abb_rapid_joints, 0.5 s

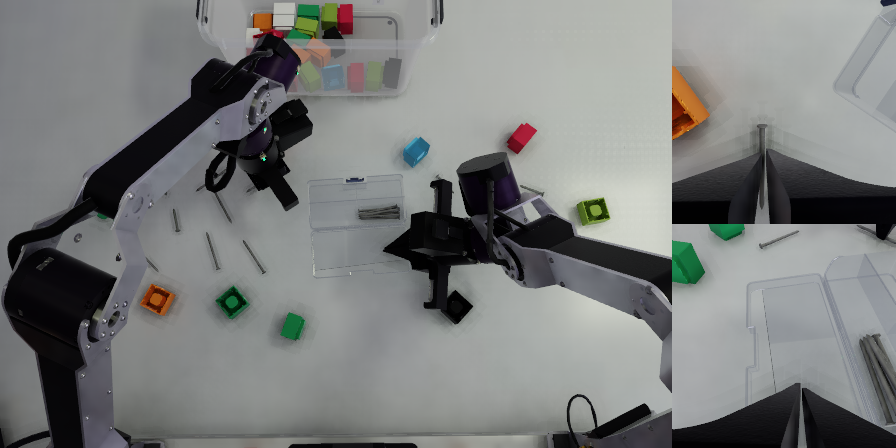R joints 24 105 39 4 -36 -51, 266 -62 14, 10 68 -72, 99 -12 2, 0. L joints -25 129 94 -56 0 32, 376 114 14, -2 0 -100, -84 -54 1, 2. Camera 119 6 751, 24 1 -97, -3 -100 -2
T_ROB_R: MoveAbsJ [23.9,105.1,38.9,3.8,-36.0,-51.2], vmax, fine, tool0;
T_ROB_R: g_MoveTo 0.0;
T_ROB_L: MoveAbsJ [-24.6,128.9,93.9,-55.7,0.1,32.1], vmax, fine, tool0;
T_ROB_L: g_MoveTo 2.2;

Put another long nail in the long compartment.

T_ROB_R: MoveAbsJ [23.7,105.7,38.5,3.4,-35.5,-51.1], vmax, fine, tool0;
T_ROB_R: g_MoveTo 0.4;
T_ROB_L: MoveAbsJ [-24.6,126.5,97.9,-61.1,-0.1,32.2], vmax, fine, tool0;
T_ROB_L: g_MoveTo 0.0;
